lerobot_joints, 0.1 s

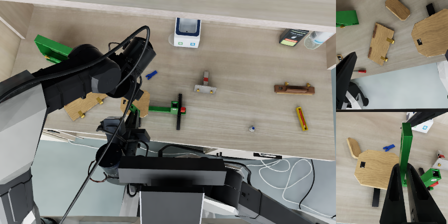R joints 73 146 -83 -57 -79 -8, 300 96 183, 94 -11 -33, -3 -97 25, 7. L joints -41 116 -100 50 33 -4, 382 138 224, 37 18 -91, -45 -82 -35, 105. Camera 152 -2 830, 23 0 -97, 2 -100 0
{"right_j1.pos": 73.5, "right_j2.pos": 146.2, "right_j3.pos": -83.0, "right_j4.pos": -57.2, "right_j5.pos": -78.8, "right_j6.pos": -8.2, "right_grip.pos": 6, "left_j1.pos": -40.9, "left_j2.pos": 116.3, "left_j3.pos": -100.2, "left_j4.pos": 50.3, "left_j5.pos": 32.7, "left_j6.pos": -4.5, "left_grip.pos": 99}

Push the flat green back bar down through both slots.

{"right_j1.pos": 71.5, "right_j2.pos": 158.9, "right_j3.pos": -103.9, "right_j4.pos": -63.1, "right_j5.pos": -77.3, "right_j6.pos": -21.0, "right_grip.pos": 0, "left_j1.pos": -40.9, "left_j2.pos": 116.3, "left_j3.pos": -100.2, "left_j4.pos": 50.3, "left_j5.pos": 32.7, "left_j6.pos": -4.5, "left_grip.pos": 100}
